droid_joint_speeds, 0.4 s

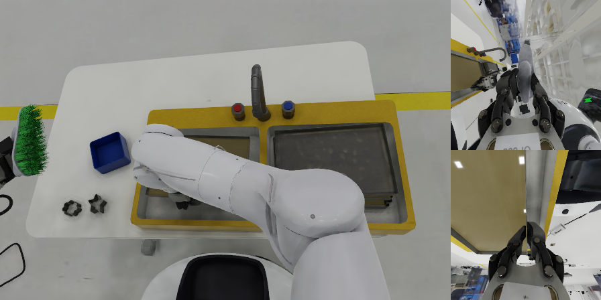R joints -33 -84 -2 -64 145 19 -71, 383 16 92, 0 0 -100, -100 8 0, 2. L joints 106 -31 -80 -93 -62 -38 -48, 397 276 378, 59 -78 22, -22 11 97, 22. Camera 145 -211 867, 42 17 -89, 4 -98 -17

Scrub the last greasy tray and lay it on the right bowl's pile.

[0.14, 0.76, -0.05, -1.17, -0.52, 0.14, 0.45, 1.00, 0.01, -0.05, -0.05, 0.00, 0.03, 0.04, -0.02, 1.00]
